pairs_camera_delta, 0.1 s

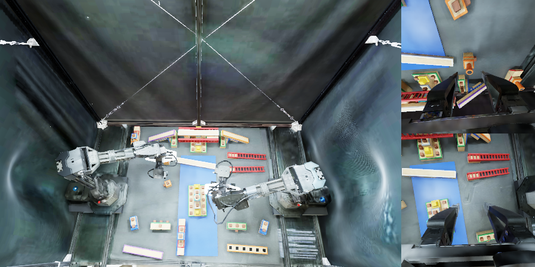R 107 241 1066, 16 -9 98, 98 9 -15, 53. L -190 129 1204, 0 29 96, -100 -1 0, 52. Camera 1233, 1 -45 -89

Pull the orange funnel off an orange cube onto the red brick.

R: rotation rx=+0.1 ry=+0.0 rz=-0.1 grip=+1 | L: position x=-1 y=+7 z=+24 rotation rx=+0.1 ry=-0.1 rz=+0.0 grip=+1
